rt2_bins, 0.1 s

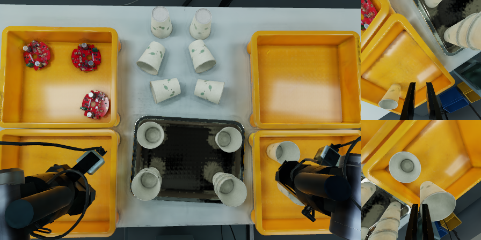R 166 -297 145, -14 -12 -98, -66 -73 18, 4. L 169 239 145, -7 -3 -100, -66 -75 7, 17. Camera 293 8 691, 7 -3 -100, -1 -100 3

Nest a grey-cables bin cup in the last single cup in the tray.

0 138 145 134 129 128 132 246 121 149 124 132 125 133 154
